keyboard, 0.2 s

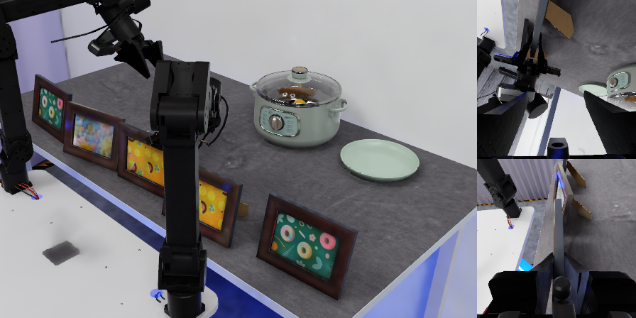R -188 640 1174, -70 56 45, 62 17 77, 13. L -193 504 1264, 57 71 -41, 31 27 91, 79. Camera 772, 0 50 86, 100 -1 0

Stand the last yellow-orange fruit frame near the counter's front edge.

R> x13
